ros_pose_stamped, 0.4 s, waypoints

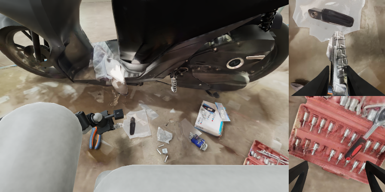R 217 -491 111, 24 -10 -97, -34 -94 1, 85. L 462 225 113, 28 -34 -90, -94 -29 -18, 25. Base. Camera 63 60 752, 70 0 -72, 0 -100 0
right_pose: {position: {x: 0.2175, y: -0.4912, z: 0.1110}, orientation: {x: 0.977, y: -0.170, z: 0.126, w: 0.027}}
right_gripper: {position: 0.0848}
left_pose: {position: {x: 0.4623, y: 0.2246, z: 0.1130}, orientation: {x: 0.772, y: -0.595, z: 0.220, w: 0.051}}
left_gripper: {position: 0.0248}
base: {forward: 0.0000, left: 0.0000, turn_left: 0.000}

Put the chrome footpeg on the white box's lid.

right_pose: {position: {x: 0.2170, y: -0.4915, z: 0.1108}, orientation: {x: 0.977, y: -0.171, z: 0.123, w: 0.032}}
right_gripper: {position: 0.0859}
left_pose: {position: {x: 0.4623, y: 0.2246, z: 0.1130}, orientation: {x: 0.769, y: -0.596, z: 0.225, w: 0.052}}
left_gripper: {position: 0.0155}
base: {forward: -0.0015, left: -0.0185, turn_left: -0.038}
